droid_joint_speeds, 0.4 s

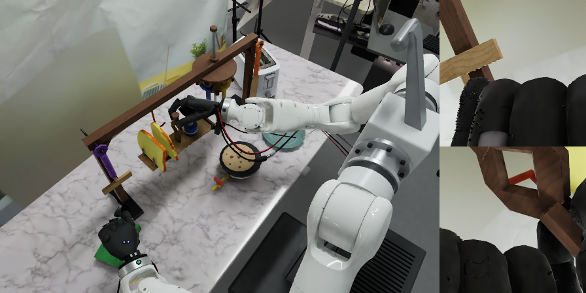R joints -61 -81 43 -86 -18 21 -11, 561 119 294, 22 97 6, -98 22 2, 15, tips 24 -141 204, 32 -149 188, 12 -122 113, 25 -126 115, 25 -115 98. L joints 106 -33 -97 -79 65 -22 37, 474 449 199, 47 -42 -78, 85 -3 53, 48, tips -25 137 196, -14 190 200, -8 130 109, -4 126 98, 9 126 85. Camera 41 551 1052, 36 -46 -81, -79 -61 0

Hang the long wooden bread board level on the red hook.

[0.19, -0.09, 0.05, 0.33, 0.06, -0.15, 0.06, 1.00, 0.000, 0.000, 0.000, 0.000, 0.000, 0.000, 0.000, 0.000, 0.000, 0.000, 0.000, 0.000, 0.000, 0.000, 0.000, 0.00, 0.00, 0.00, 0.00, 0.00, 0.00, 0.00, 0.49, 0.000, 0.000, 0.000, 0.000, 0.000, 0.000, 0.000, 0.000, 0.000, 0.000, 0.000, 0.000, 0.000, 0.000, 0.000]
